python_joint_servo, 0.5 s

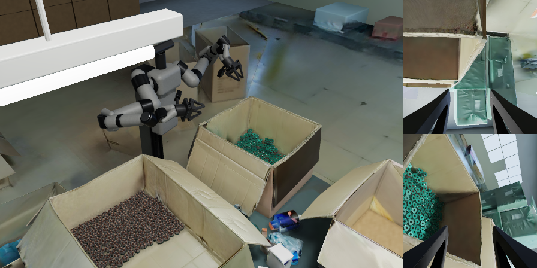R joints 39 85 75 -127 49 -29 -48, 445 -198 1221, 49 85 -19, 42 -5 91, 47. L joints 37 92 107 -131 8 -59 -80, 400 247 1200, 73 3 -68, -3 100 0, 42. Torso joints 640. Base. Camera 1288 -1379 2072, -48 67 -56, 81 58 0
right.servo_j([0.679, 1.488, 1.317, -2.214, 0.856, -0.505, -0.830])
right.gripper.move(0.047)
left.servo_j([0.645, 1.603, 1.861, -2.285, 0.144, -1.038, -1.404])
left.gripper.move(0.042)
torso.move(0.640)
base.move(0.000, 0.000, 0.000)

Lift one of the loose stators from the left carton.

right.gripper.move(0.048)
left.gripper.move(0.043)
base.move(0.024, -0.008, 0.020)
